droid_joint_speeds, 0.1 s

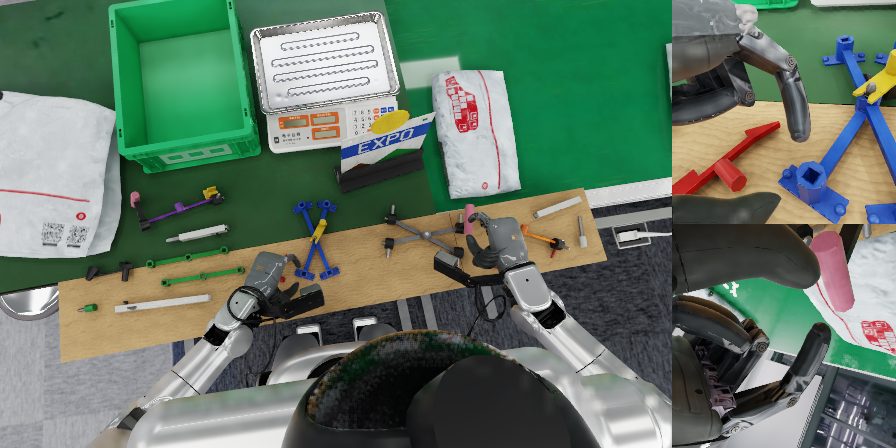R joints 17 -39 20 -113 63 -2 21, 303 -305 126, 41 3 -91, 90 -21 39, 26, tips 66 138 105, 67 145 132, 26 100 80, 23 99 84, 8 124 87. L joints -4 17 -47 -84 -48 3 7, 261 87 43, 9 -46 -88, -97 18 -19, 32, tips 41 -130 116, 23 -140 147, -11 -109 87, -17 -111 85, -26 -133 88. Camera 155 10 1008, 22 -3 -98, -13 -99 0

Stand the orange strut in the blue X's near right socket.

[0.17, 0.11, -0.28, 0.83, 0.00, -0.95, -0.06, 0.79, 0.000, 0.000, 0.000, 0.000, 0.000, 0.000, 0.000, 0.000, 0.000, 0.000, 0.000, 0.000, 0.000, 0.000, 0.000, 0.00, 0.00, 0.00, 0.00, 0.00, 0.00, 0.00, 0.66, 0.000, 0.000, 0.000, 0.000, 0.000, 0.000, 0.000, 0.000, 0.000, 0.000, 0.000, 0.000, 0.000, 0.000, 0.000]
